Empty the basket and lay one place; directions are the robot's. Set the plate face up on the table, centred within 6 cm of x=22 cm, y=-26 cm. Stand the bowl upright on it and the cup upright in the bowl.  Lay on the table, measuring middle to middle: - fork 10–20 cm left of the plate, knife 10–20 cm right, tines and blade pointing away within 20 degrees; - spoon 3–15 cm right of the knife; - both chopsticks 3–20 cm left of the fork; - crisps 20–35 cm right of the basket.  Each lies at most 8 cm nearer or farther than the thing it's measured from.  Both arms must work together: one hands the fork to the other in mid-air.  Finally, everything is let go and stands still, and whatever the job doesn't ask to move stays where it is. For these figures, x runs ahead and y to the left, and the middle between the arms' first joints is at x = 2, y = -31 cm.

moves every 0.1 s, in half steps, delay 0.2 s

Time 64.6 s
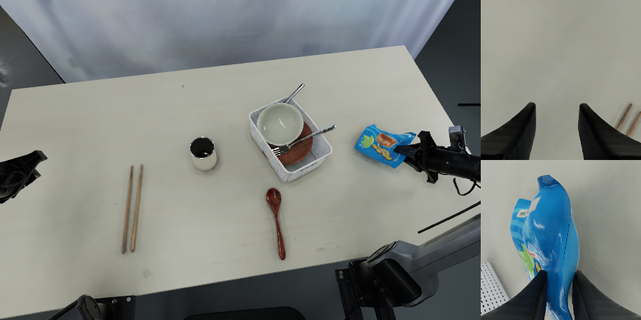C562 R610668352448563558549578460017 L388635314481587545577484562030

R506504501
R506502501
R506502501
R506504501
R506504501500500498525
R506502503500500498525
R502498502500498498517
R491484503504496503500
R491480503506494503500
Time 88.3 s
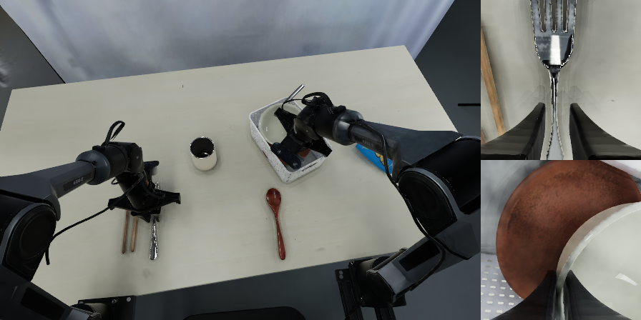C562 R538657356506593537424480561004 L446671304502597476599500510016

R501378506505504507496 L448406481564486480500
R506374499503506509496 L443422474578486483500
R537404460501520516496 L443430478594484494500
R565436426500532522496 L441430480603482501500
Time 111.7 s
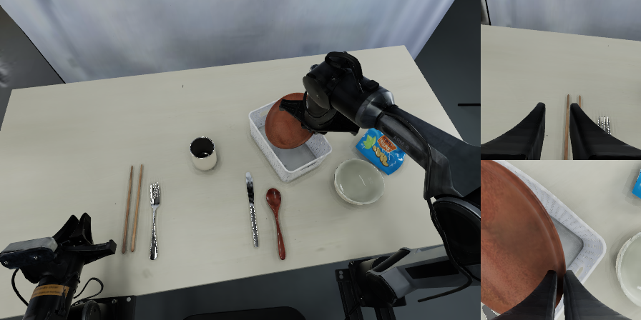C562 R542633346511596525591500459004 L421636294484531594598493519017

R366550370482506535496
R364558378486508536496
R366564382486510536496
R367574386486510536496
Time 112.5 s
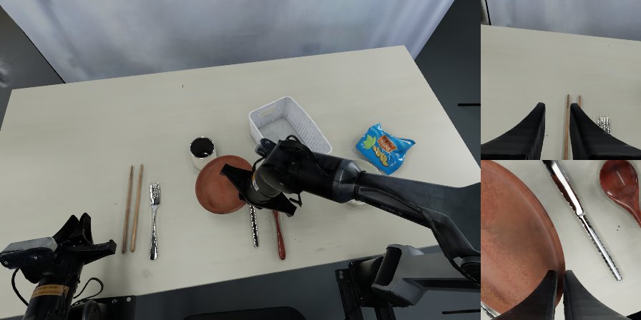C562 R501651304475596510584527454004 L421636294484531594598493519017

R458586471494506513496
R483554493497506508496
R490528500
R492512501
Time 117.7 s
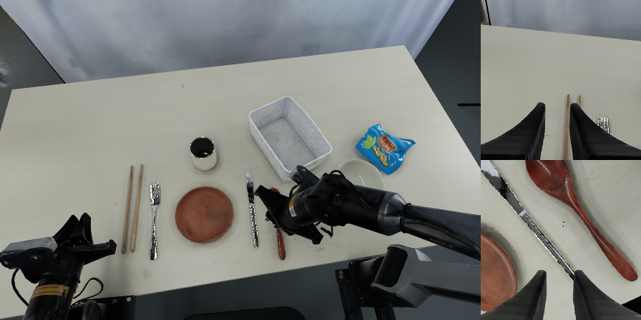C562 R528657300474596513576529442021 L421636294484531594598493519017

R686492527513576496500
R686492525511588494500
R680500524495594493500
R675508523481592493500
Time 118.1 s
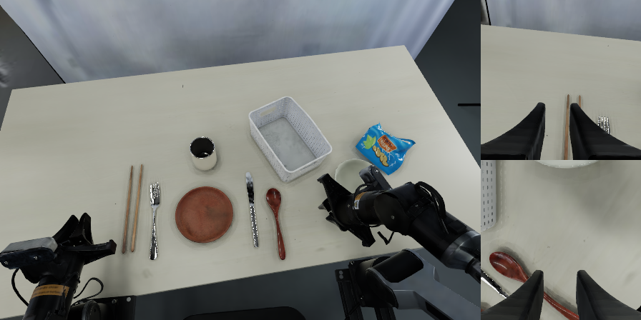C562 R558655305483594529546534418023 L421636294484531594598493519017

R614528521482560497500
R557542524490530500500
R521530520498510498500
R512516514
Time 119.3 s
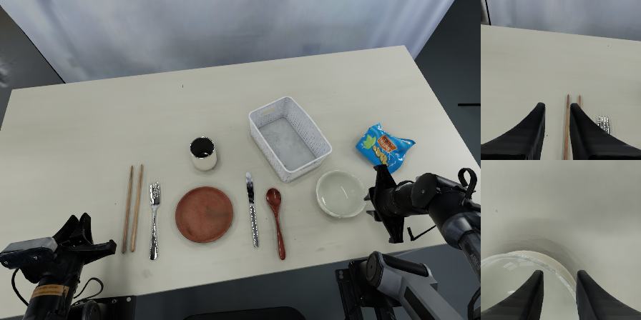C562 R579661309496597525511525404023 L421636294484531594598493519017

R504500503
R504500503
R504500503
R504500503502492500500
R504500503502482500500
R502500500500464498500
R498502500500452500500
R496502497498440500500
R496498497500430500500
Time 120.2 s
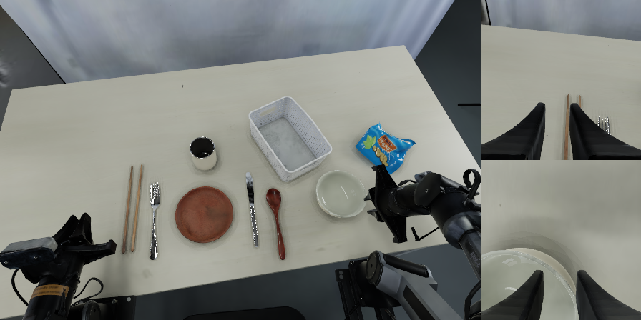C562 R579661310493597525527526407023 L421636294484531594598493519017

R496496499500426500500
R496494501500424500500
R497496504500438500500
R499496504502450500500
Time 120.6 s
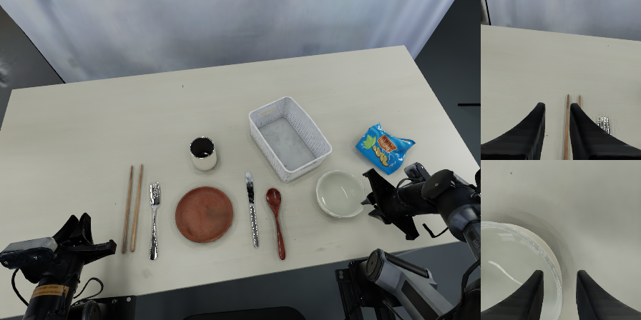C562 R578661309484597520561525425023 L421636294484531594598493519017

R502496502502472500500
R503494505502488500500
R503494505
R503494505
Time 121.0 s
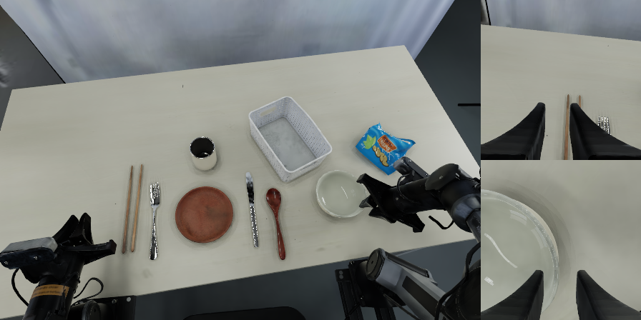C562 R578662309480597515576525440023 L421636294484531594598493519017

R503496505
R503496507
R503496507
R503496507
R505496505
R505496507
R503496505
R503496505
R503496505
R503496505
R503496505
R502496502
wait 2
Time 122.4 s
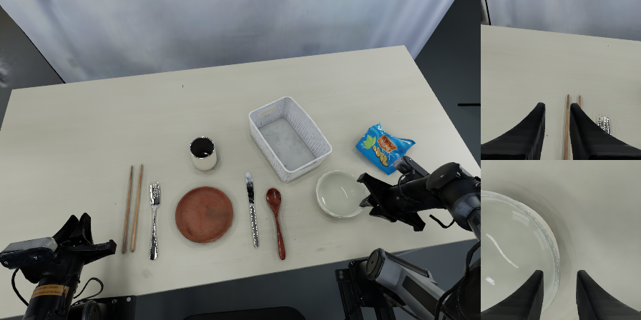C562 R578661309480597516576526440023 L421636294484531594598493519017

hold
R497516504
R491534507
R489542506
R491544507
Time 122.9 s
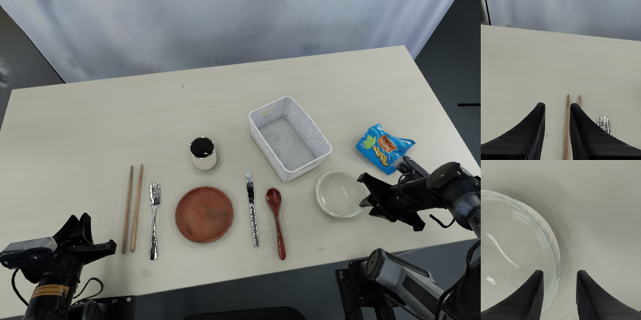C562 R577663309479597515575526439023 L421636294484531594598493519017

R493540505
R493538505
R496526501500498498476
R496516499500498498476
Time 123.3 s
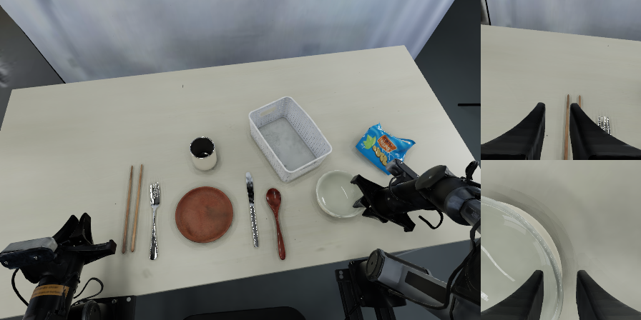C562 R576669311479597515574526439023 L421636294484531594598493519017

R498508498500498498489
R499508496
R499508494
R499508494
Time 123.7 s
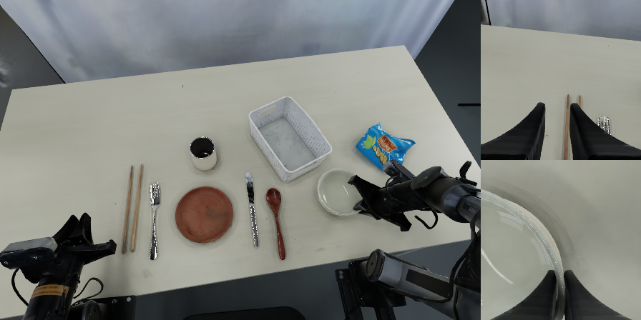C562 R576670311478596515575526439004 L421636294484531594598493519017

R499508494
R499508494
R499508496
R499506496
R499506494
R499506494
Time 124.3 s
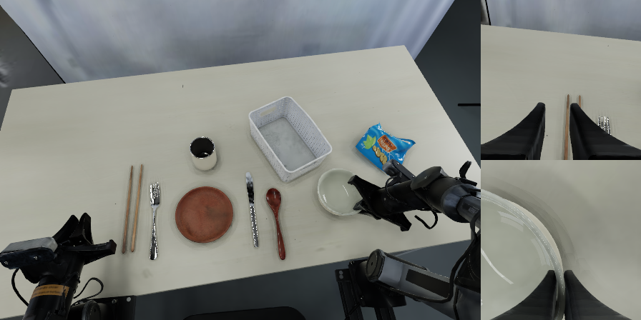C562 R576670311479596516575526439004 L421636294484531594598493519017

R499506494
R499508494
R499508494
R499506494
R499506494
R499506494
R499506494
R499484494500502500496
R499462494502502500496
R495432495504498499496
R490410498505490497496
R461394506518466491496
R429388510528444489496
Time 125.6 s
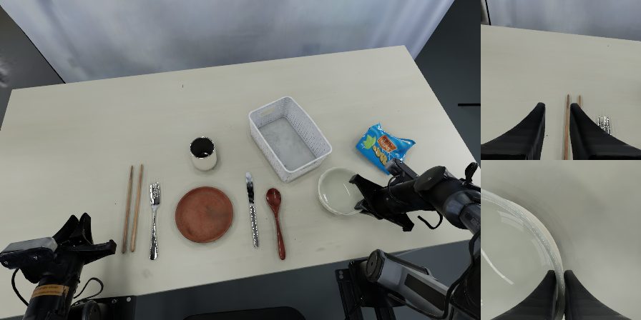C562 R575662311479596517576527440004 L421636294484531594598493519017

R389400510528418492496
R366414510521404495496
R348440511505400497496
R342460514491402494496
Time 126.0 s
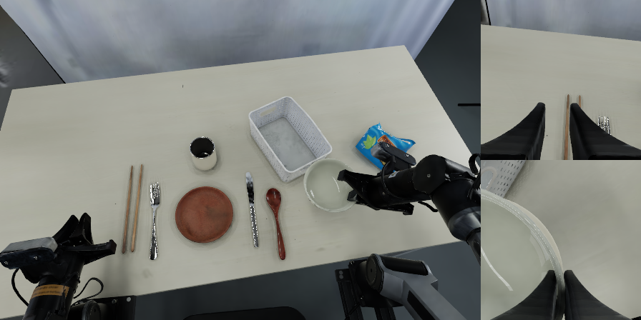C562 R559648311475595519593529479004 L421636294484531594598493519017

R338484513483410491496
R336498513482418489496
R336506513487428492496
R336510513491436492496
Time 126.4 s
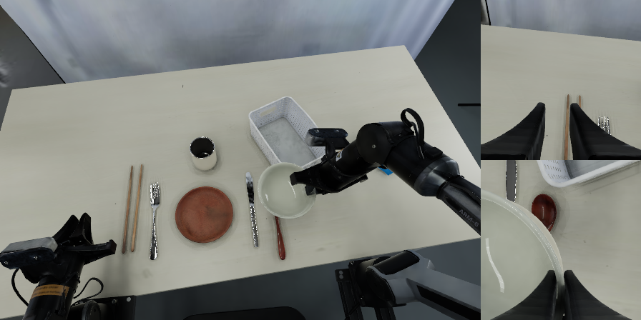C562 R532645314474597496593526527004 L421636294484531594598493519017

R338512511494444497496
R336512511498450500496
R348522511502458502496
R359534509503464505496
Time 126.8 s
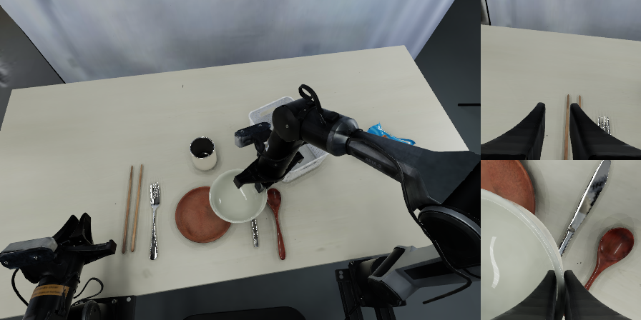C562 R505650317481597483580525555004 L421636294484531594598493519017

R410542505503476505496
R455546503503488505496
R483524505503496505496
R487502506503498507496
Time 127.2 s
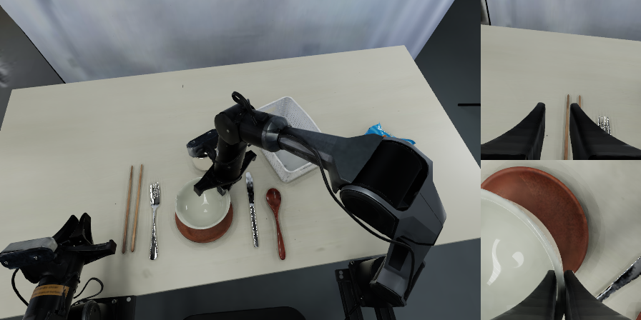C562 R489658317485597480571525566004 L421636294484531594598493519017

R489490504503498507496
R489486502503498507496
R491486503503500507496
R491486503
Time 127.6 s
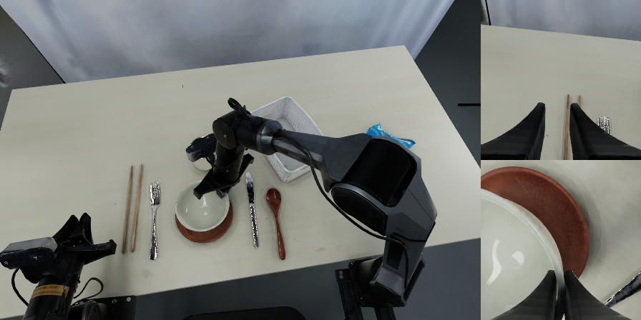C562 R488661317485597480570524567004 L421636294484531594598493519017

R492486501
R492484501
R492484501
R491484503
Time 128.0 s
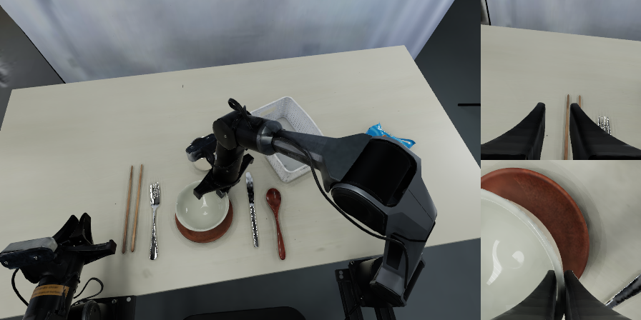C562 R488662317484597480570525567004 L421636294484531594598493519017

R491484503
R493484503
R493484503
R493498503
R493510503
R493522503
R493530503
R494532501
R494530501
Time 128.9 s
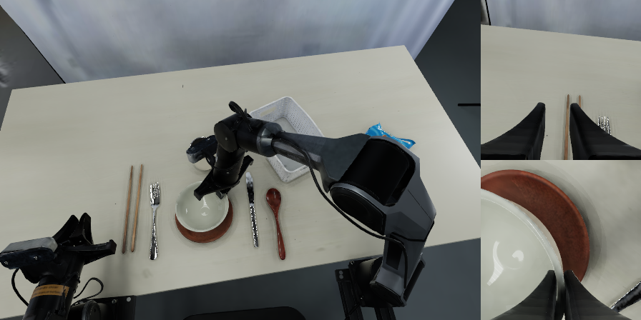C562 R488665317483597481570525567004 L421636294484531594598493519017

R494518501
R494510501
R498510500500500500520
R500510500500500498520
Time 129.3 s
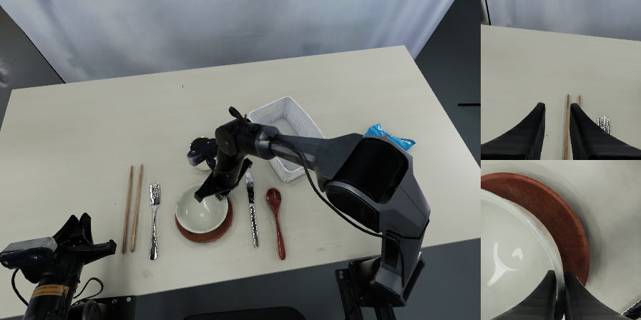C562 R487667318482597482570526567004 L421636294484531594598493519017

R500508500500500498514
R500506498
hold
hold
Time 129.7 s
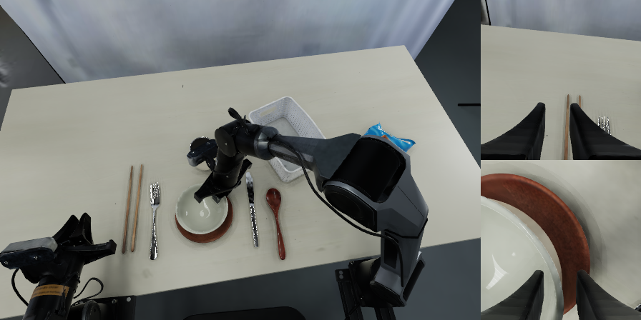C562 R487669317482597481570526567023 L421636294484531594598493519017

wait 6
R507472505
R511446510
R511408528512500504512
R512380551525502508512
R501396569540504513526
R493424578552506515520
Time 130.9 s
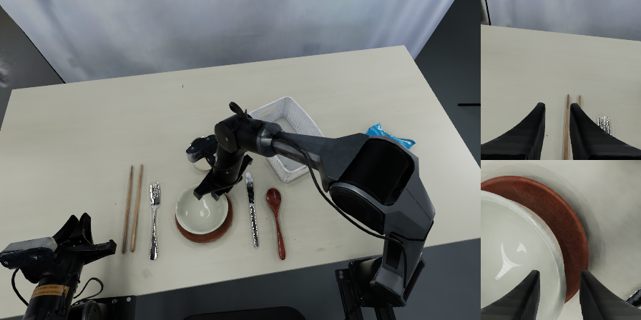C562 R487659320480597486569524568033 L421636294484531594598493519017

R484450581554504517530
R476460583558504520521
R473470579551500521528
R471474578549500520518
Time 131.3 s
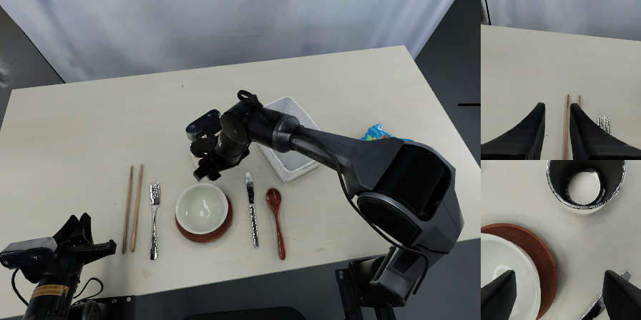C562 R486650333473595514570510571072 L421636294484531594598493519017

R469498562534500516510
R472520548521500510500
R482522525508500503500
R490514511
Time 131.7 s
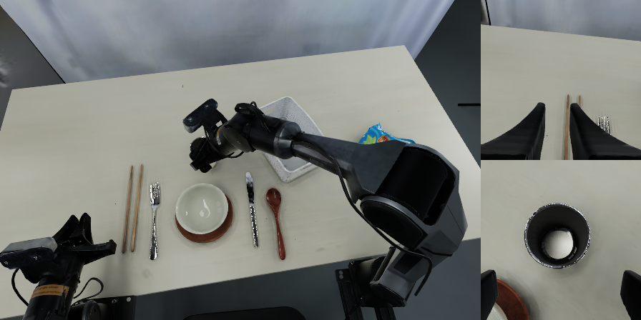C562 R481650343465588533569501572090 L421636294484531594598493519017

R495500505
R495492505
R495490505
R495490505
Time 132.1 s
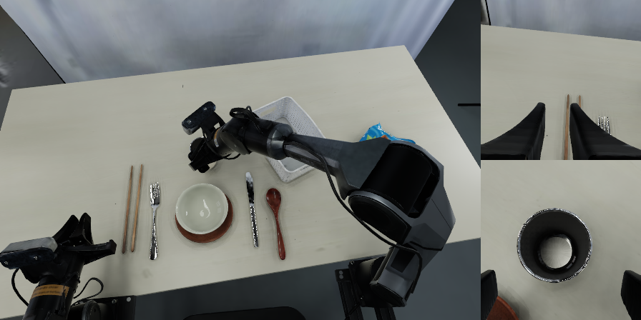C562 R481653343466588532569500572090 L421636294484531594598493519017

R495490505
R495490505
R495490505
R495492505
R495492505
R497494504
R497494504
R497496504
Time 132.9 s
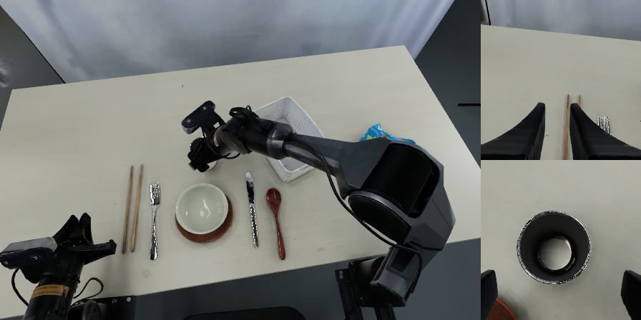C562 R481652344466588533569500572090 L421636294484531594598493519017

R498496502
R497496504
R498496502
R498496502
R498496502
R498496502
R498496502
R498496502
R498496502
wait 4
R489516506
R476532512
R473542516
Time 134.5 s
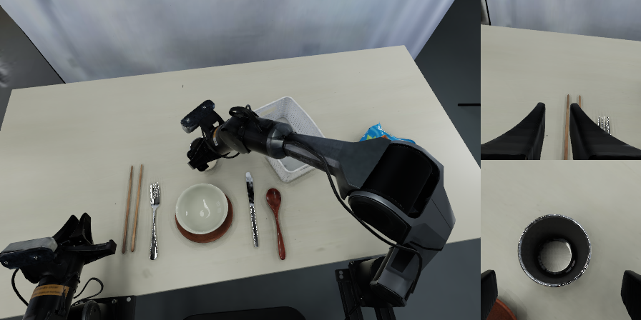C562 R480652344465588533569500572090 L421636294484531594598493519017

R477546514
R482542513
R484540513
R486538514
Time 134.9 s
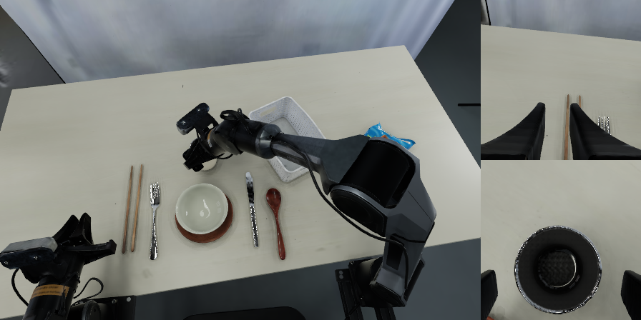C562 R476659347465588533569500572090 L421636294484531594598493519017

R486536514
R490524509500500500460
R495514505500500500460
R500506502500500500460
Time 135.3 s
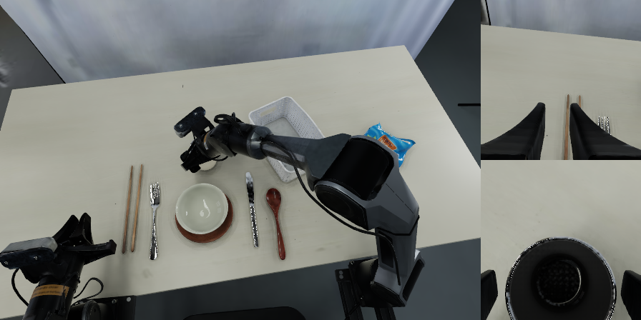C562 R474664349465588533569500572077 L421636294484531594598493519017

R500504502500500500460
R500504502500500500460
R502504502500500500460
hold
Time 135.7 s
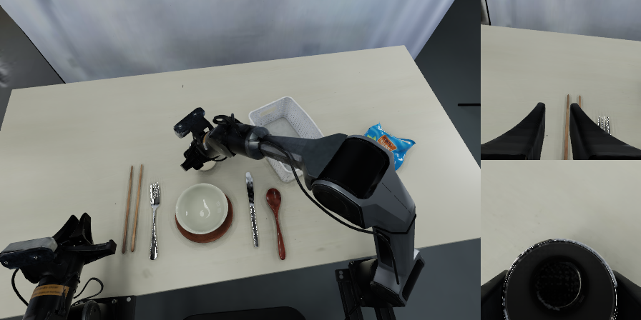C562 R473664349465587534569500572066 L421636294484531594598493519017

R502504500
R502504500
R502504500
R502504500
R502504500
R502504500
R502504500
R502504500
hold
R502504500
R502504500
hold
R502476498
R503448496
R507414473500494500490
R504382450500486502490
R503366411502476502490
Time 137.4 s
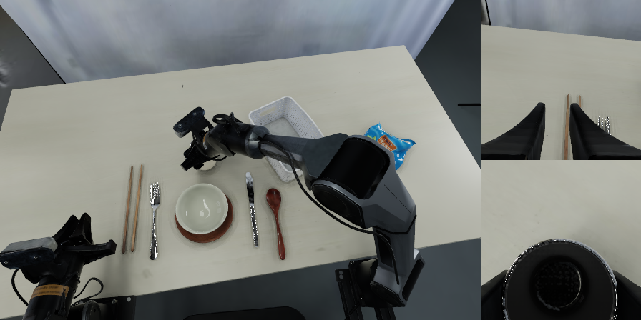C562 R474663349466588533569499572066 L421636294484531594598493519017

R504368379500468502490
R507410347498462500490
R514454330496460499490
R515518338496464497490
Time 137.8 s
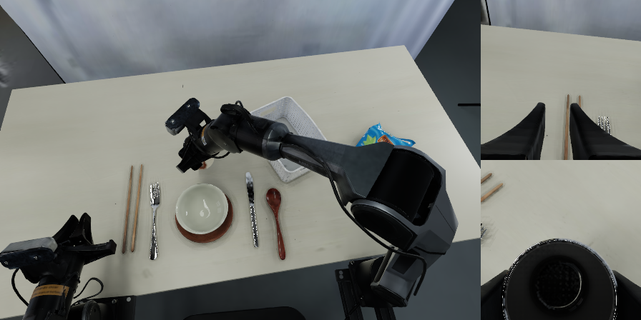C562 R474640334459586529557499582066 L421636294484531594598493519017

R515558352496470497490
R505568408500482502490
R499562457501492504490
R495530491503498507490
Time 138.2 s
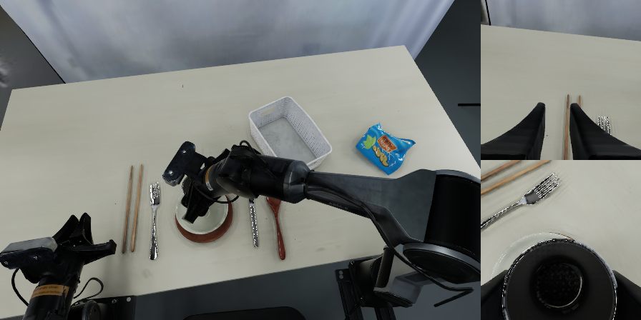C562 R476646311458589520542500591066 L421636294484531594598493519017

R494510501
R496498497
R498496498
hold
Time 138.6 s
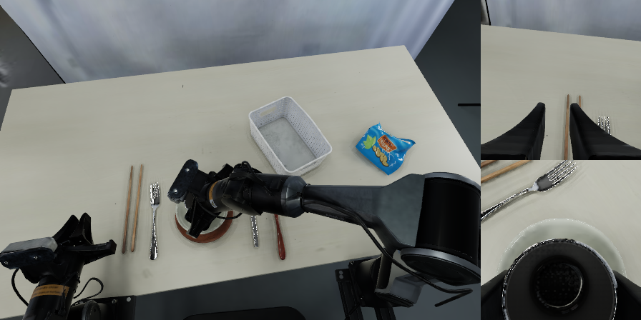C562 R476652308456587520540500591066 L421636294484531594598493519017

R501498496
R501498496
R501498496
R501496496
R501498496
R500496498
R500496498
R498496498
R498512500
R496526501
R495538503
R495542503
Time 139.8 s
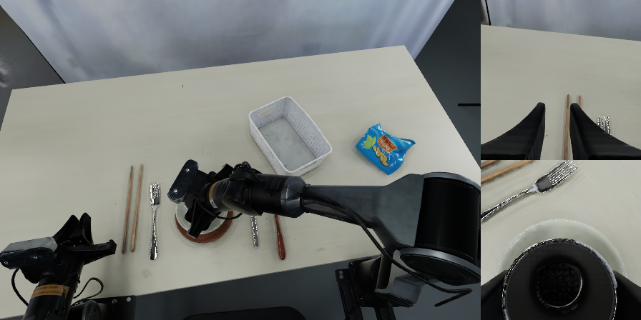C562 R476653308455587520540500591066 L421636294484531594598493519017

R497528504
R498512502
R500500502500500500518
R500498502500500500518
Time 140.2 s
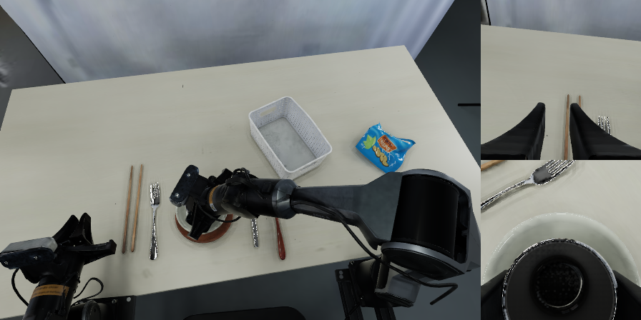C562 R475659308456587520540500591066 L421636294484531594598493519017

R500498500500500500516
hold
hold
hold
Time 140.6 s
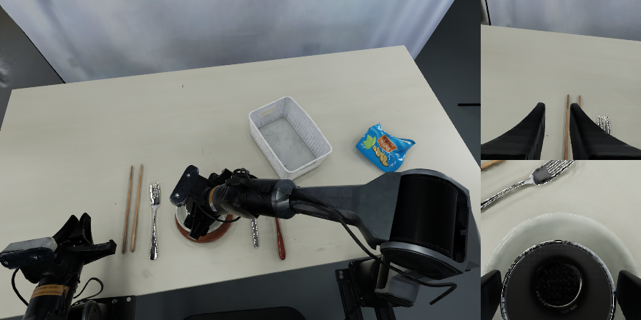C562 R475659308456587520540500591083 L421636294484531594598493519017

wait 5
R506480499
R511462496
R524430492
R532406489498502500500
R566416507486528498494
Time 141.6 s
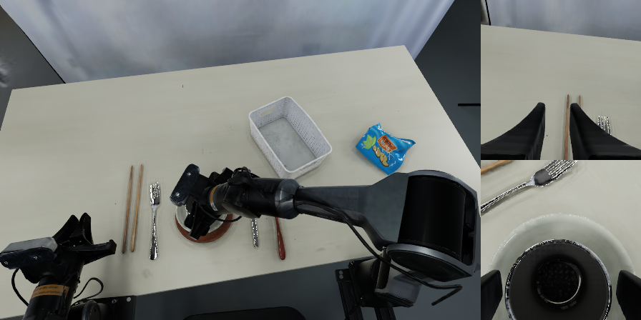C562 R476654308455587520540500592083 L421636294484531594598493519017

R593438526474554496494
R616472544463582494488
R628496550457598493491
R633510551455608492487
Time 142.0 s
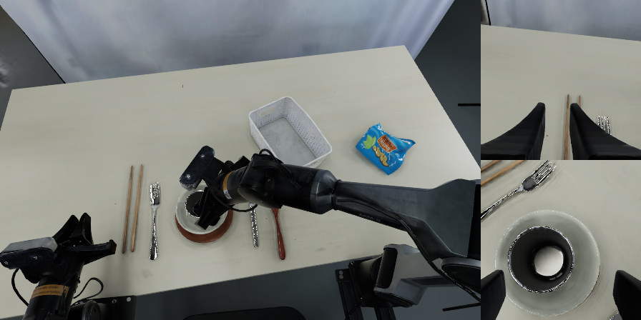C562 R486642311458588522554505584076 L421636294484531594598493519017

R635516551455612492491
R636514549457616493488
R634514549458618495491
R634512547460622495487
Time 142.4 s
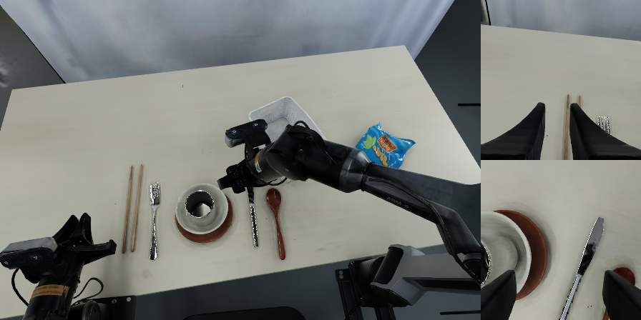C562 R506642321474594522592516536060 L421636294484531594598493519017

R632510546462626496491
R628508546462628496488
R626510547464630496491
R607524538466612494491
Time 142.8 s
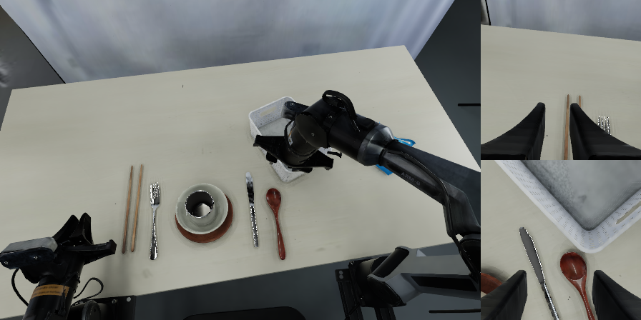C562 R528643330490598516593515467045 L421636294484531594598493519017

R592538530468596495494
R555546513476558496500
R526548500484530497500
R507532493490510498500
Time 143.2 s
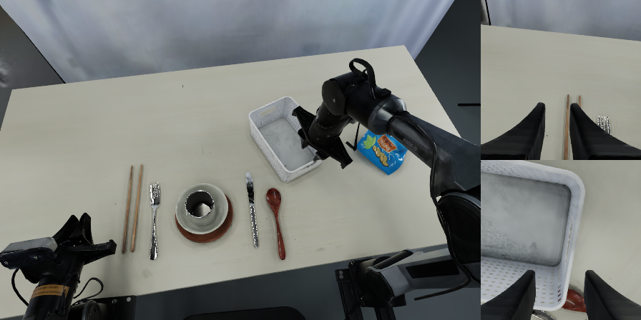C562 R546647338499600504553503415034 L421636294484531594598493519017

R501520492492506499500
R501514492494504501500
R501510492496504501500
R501510492
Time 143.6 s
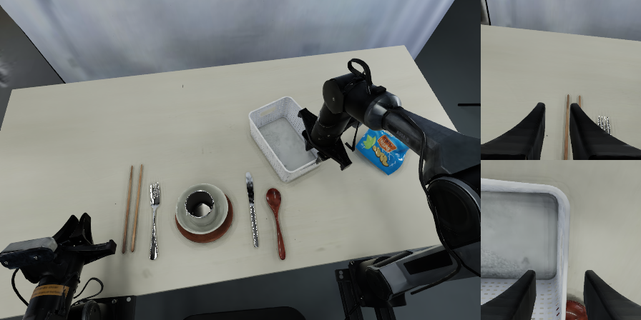C562 R547650338501600501551500414034 L421636294484531594598493519017

R501510492
R502510490
R502508490494502499500
R502508490494502499500
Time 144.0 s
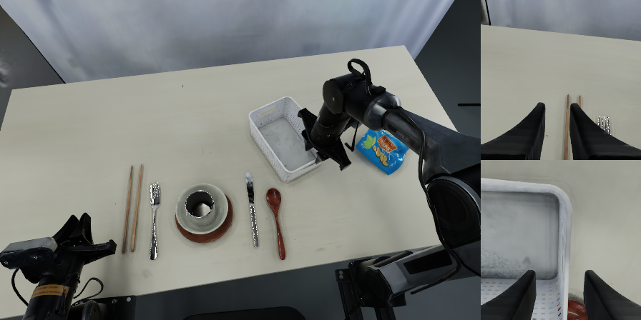C562 R546650338500600501550500414034 L421636294484531594598493519017

R502508490494502499500
R502508490
R502508490
R501508492
R501508492
R501508492
R501506492
R501506492
R501506492
R501506494
R501506494
R501506494
R501506494
R501504494
R501504494
R501502496
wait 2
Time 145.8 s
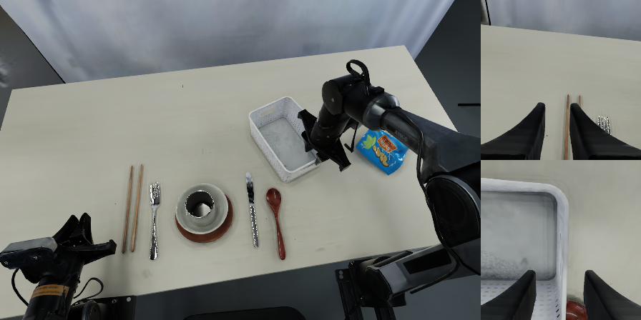C562 R547651338500600500550500413034 L421636294484531594598493519017

hold
R500520498
R498540498
R498550498
R496552501
R495532503502500502495
R495516503502500502495
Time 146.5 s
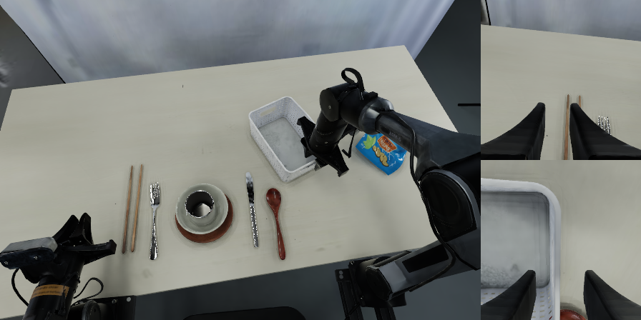C562 R547657336501600498549497413034 L421636294484531594598493519017

R495504503502498500490
R497500504502498500490
R498500502502498500490
R498500502502498500490
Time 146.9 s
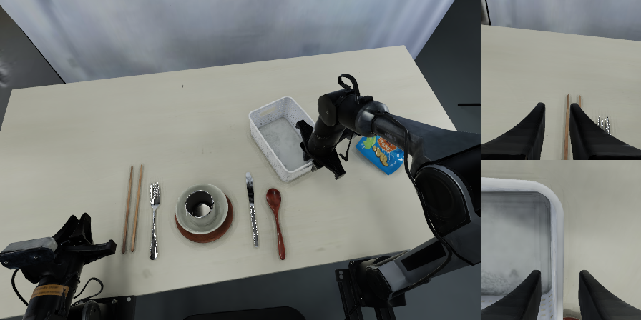C562 R547660337500600498549498413022 L421636294484531594598493519017

R498500502502498500490
R496500501502498500492
R496500501502498500494
R498500502502498500495
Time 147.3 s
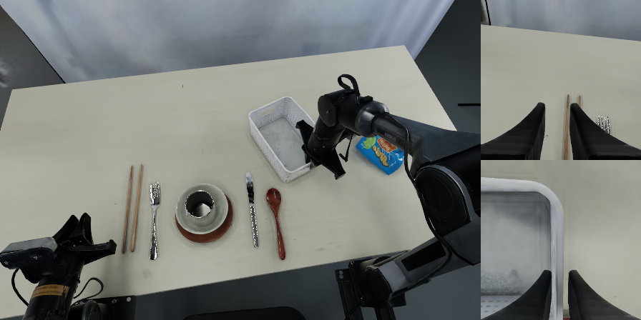C562 R547660337500600498549498413009 L421636294484531594598493519017

hold
hold
hold
R498500498500498500505
